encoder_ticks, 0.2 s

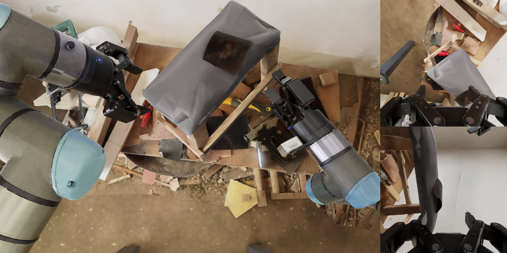R joints 84 -76 127 -222 -53 84, 602 -170 351, 85 51 -11, 8 8 99, 80. L joints 61 -85 83 -110 -115 47, 550 126 413, 9 -52 -85, 98 19 0, 87. Camera 328 31 939, 27 -1 -96, 0 -100 1
3002,1179,3494,-480,1440,3000,80,2746,1086,2989,798,744,2579,87

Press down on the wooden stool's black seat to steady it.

2996,1168,3501,-478,1446,2999,88,2746,1086,2989,798,744,2579,88
